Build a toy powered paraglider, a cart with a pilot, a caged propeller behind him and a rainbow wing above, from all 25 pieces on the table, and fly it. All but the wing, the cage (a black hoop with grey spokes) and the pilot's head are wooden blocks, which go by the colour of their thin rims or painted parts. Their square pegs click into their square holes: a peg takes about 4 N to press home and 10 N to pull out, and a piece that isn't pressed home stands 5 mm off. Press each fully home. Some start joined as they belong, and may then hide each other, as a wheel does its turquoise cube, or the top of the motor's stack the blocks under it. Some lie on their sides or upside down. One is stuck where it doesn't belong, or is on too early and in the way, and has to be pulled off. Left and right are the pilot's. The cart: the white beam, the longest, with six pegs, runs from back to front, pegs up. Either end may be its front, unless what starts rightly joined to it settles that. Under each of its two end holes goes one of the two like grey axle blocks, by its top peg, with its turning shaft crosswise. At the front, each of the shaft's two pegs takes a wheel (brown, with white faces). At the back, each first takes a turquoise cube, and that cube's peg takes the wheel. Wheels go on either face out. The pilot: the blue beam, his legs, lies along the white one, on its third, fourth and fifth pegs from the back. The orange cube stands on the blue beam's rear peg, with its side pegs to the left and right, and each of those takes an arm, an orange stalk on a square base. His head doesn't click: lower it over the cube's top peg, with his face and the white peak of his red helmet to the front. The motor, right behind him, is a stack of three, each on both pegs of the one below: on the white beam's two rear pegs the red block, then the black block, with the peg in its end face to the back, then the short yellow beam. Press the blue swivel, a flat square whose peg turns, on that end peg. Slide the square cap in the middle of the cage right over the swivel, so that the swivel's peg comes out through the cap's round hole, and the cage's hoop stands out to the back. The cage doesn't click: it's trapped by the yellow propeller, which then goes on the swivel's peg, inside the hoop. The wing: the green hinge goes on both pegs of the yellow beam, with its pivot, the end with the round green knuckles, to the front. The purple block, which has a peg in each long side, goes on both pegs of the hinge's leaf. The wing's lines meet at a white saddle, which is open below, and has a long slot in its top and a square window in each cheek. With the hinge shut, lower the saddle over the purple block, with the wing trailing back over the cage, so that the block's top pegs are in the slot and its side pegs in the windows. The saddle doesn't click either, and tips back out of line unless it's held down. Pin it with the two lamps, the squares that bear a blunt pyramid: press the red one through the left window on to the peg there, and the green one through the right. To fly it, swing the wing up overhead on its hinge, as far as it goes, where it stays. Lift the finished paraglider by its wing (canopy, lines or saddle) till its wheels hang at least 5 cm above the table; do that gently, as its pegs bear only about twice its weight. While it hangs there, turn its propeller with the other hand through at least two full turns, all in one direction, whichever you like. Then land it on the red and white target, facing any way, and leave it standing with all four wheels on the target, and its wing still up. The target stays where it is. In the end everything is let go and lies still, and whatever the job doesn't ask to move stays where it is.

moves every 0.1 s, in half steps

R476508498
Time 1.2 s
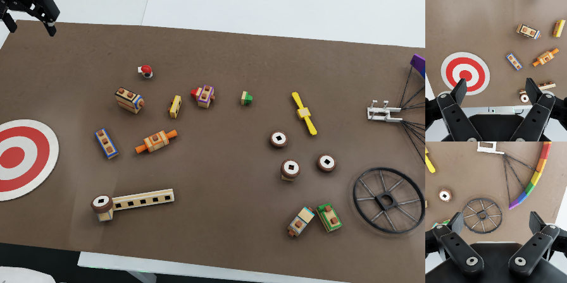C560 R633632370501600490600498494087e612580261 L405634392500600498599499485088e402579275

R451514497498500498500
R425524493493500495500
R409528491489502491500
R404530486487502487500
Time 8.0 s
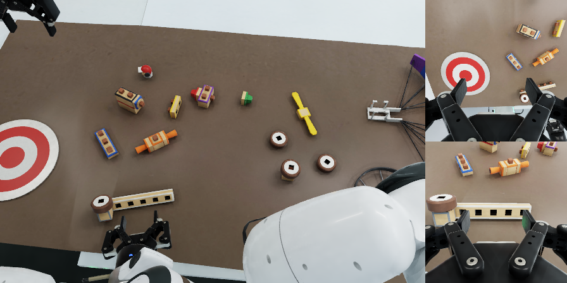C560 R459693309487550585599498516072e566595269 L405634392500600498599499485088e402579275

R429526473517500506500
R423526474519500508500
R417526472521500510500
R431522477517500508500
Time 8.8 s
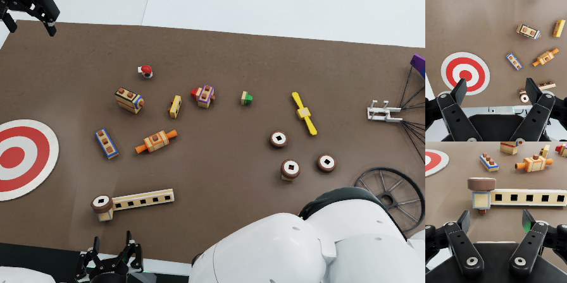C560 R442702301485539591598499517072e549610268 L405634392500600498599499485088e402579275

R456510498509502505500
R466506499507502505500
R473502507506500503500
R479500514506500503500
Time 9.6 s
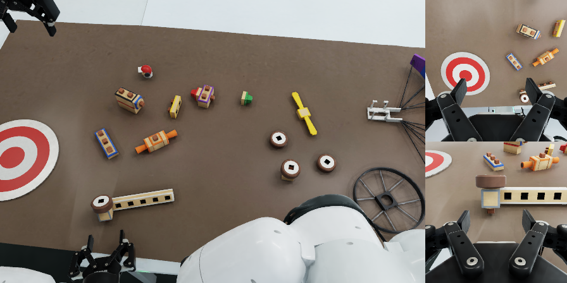C560 R438705303485537592599500516072e545615268 L405634392500600498599499485088e402579275

R483498510
R484496506
R484494504
R486494501
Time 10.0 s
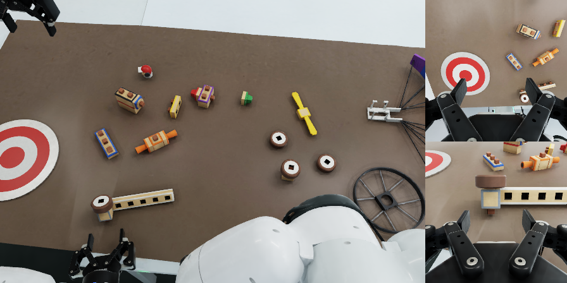C560 R438705304485537592599500516072e545616268 L405634392500600498599499485088e402579275

R486494501
R488496501
R492498503
R496500502
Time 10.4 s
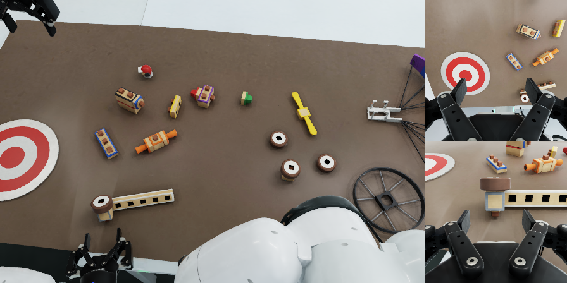C560 R436704304484536592599500517072e544617268 L405634392500600498599499485088e402579275

hold
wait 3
R500504516
R495510533
R492514545
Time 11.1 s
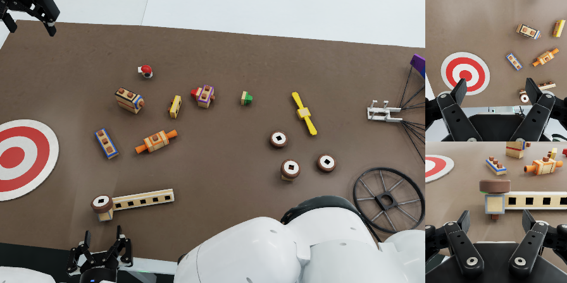C560 R436705306485534593599500516072e544617268 L405634392500600498599499485088e402579275

R491520549
R491520535
R491518533
R491516529
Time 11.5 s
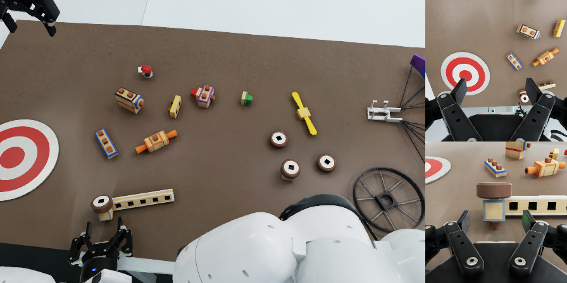C560 R435707312485533593599501516072e544619269 L405634392500600498599499485088e402579275

R491514531
R494512525494498499500
R494512523494498499500
R494512521494498499500
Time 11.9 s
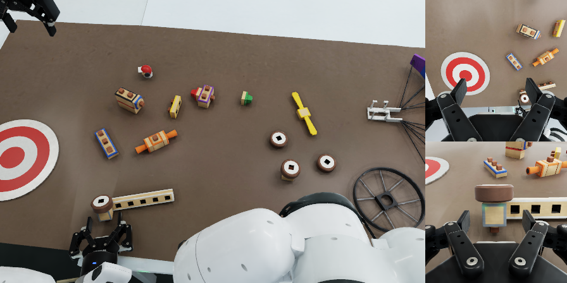C560 R434708315485534593599502515072e543620270 L405634392500600498599499485088e402579275

R494512521
R494514523
R494512521496496496500
R495510515496496496500
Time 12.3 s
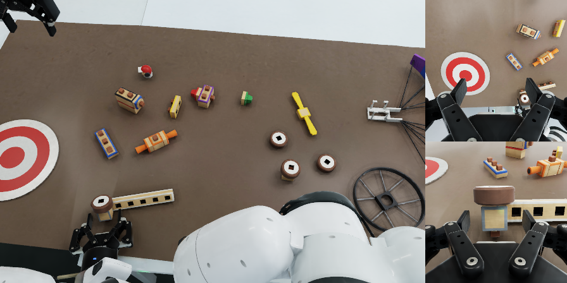C560 R434708317485534593599502515072e543621271 L405634392500600498599499485088e402579275

R497508506496496496500
R498506504496496496500
R498504502496496496500
R498504502496496496500
R498504502
R498504504496498496460
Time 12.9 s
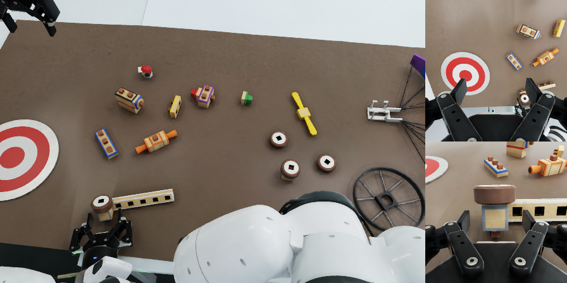C560 R434709317485534593599502516071e543621271 L405634392500600498599499485088e402579275

R500502504498498496460
R500502504498498498460
R500500500498498498460
R500500498498500500462
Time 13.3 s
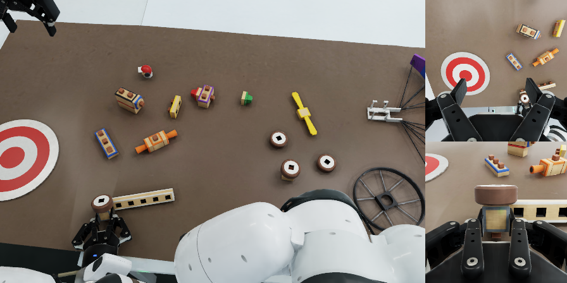C560 R433709318484536592599501517032e544621272 L405634392500600498599499485088e402579275

R502500498500500500468
R502500498500500500468
R502500498500500500468
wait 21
R506478497
R508456495
R530442481492500503490
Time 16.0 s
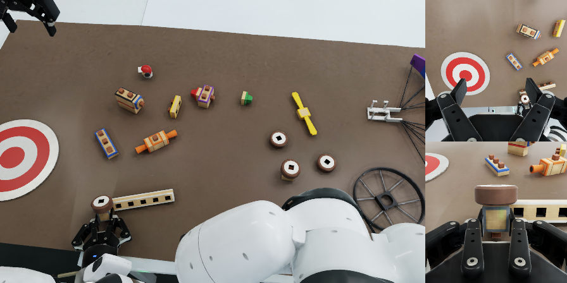C560 R434708317484536592599501517032e545620273 L405634392500600498599499485088e402579275

R549432467484500506490
R562434460479502506490
R576440454471502509490
R584448453465504512490
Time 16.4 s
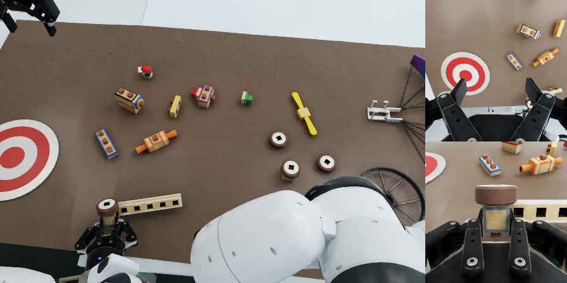C560 R441701312484546588599505516032e552610273 L405634392500600498599499485088e402579275

R576458460467504513490
R583460462465506514490
R585462461463508516490
R575466464467510513490
